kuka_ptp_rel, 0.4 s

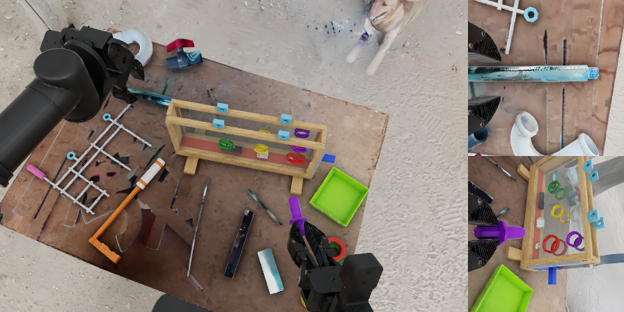R joints -2 -56 54 -126 -52 7 -27, 352 -53 96, 70 52 -49, 49 -85 -21, 17. L joints -33 42 -29 -71 139 -12 69, 548 424 47, 27 2 -96, 96 9 28, 44. Camera 151 5 845, 37 15 -92, 37 -93 0

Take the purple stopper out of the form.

R: PTP_REL {A1 -1.62, A2 -6.03, A3 3.17, A4 -0.48, A5 8.25, A6 4.47, A7 6.31}
R: GRIP(0.0)
L: PTP_REL {A1 -0.04, A2 0.00, A3 0.00, A4 0.08, A5 0.00, A6 -0.01, A7 -0.07}
L: GRIP(44.1)
